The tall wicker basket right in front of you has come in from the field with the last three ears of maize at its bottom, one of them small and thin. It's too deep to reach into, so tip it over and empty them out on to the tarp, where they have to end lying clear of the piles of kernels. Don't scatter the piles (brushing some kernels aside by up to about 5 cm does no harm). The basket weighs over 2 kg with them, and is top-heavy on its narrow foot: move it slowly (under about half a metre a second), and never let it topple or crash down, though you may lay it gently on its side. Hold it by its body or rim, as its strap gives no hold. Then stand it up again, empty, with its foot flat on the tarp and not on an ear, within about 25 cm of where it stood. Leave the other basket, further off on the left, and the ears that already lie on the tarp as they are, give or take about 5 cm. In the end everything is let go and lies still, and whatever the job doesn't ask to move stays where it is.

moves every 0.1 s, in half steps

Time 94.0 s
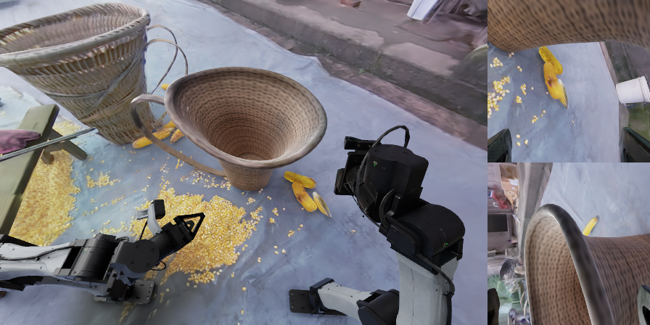C551 R567595337512536593505593463090 L472634312559533573554416494069

R501548504476490460500
R501540504480488460500
R501526504486488465500
R501514502490488470500
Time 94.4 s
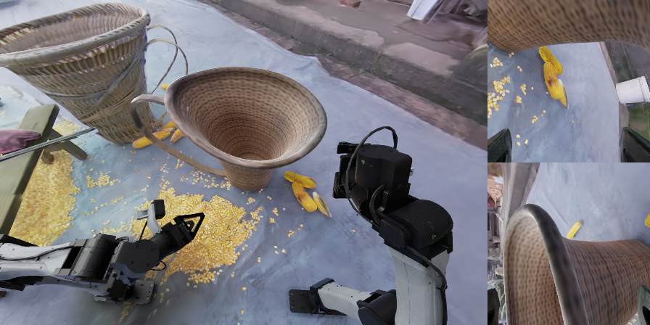C551 R567600338514542590513589456090 L472634312559533573554416494069

R501504497494490477500
R502500499496492480500
R502498499497494486500
R500498500499496490500
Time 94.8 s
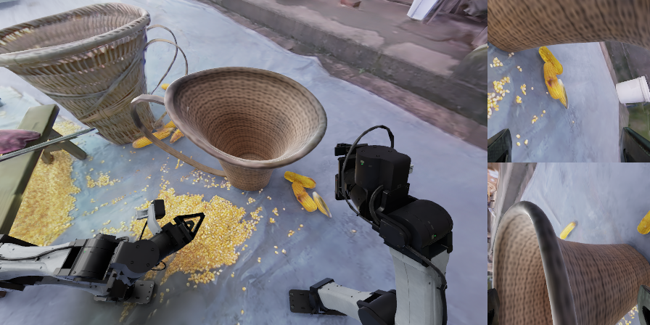C551 R567601338514543589520587455090 L472634312559533573554416494069

R500496500500498494500
R500496500
hold
R498496501
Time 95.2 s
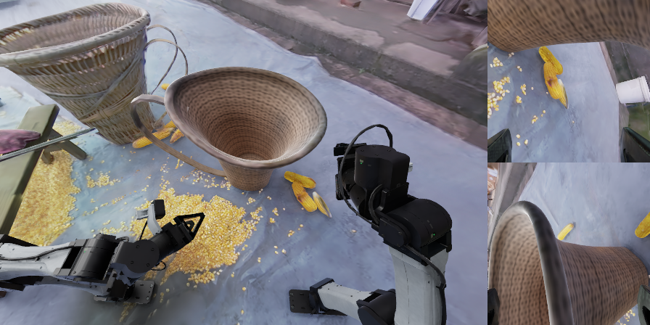C551 R568601338515543589523586454090 L472634312559533573554416494069

R499496498
hold
hold
hold
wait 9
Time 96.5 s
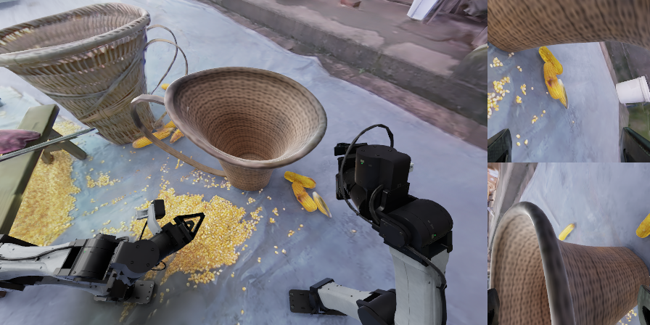C551 R568601338515543589522586455090 L472634312559533573554416494069

hold
hold
hold
hold
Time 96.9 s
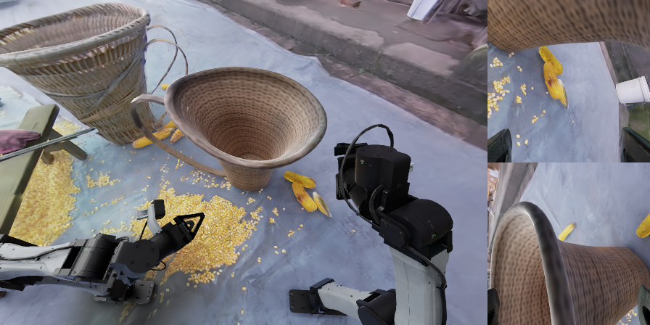C551 R568601338515543589522586455090 L472634312559533573554416494069

done
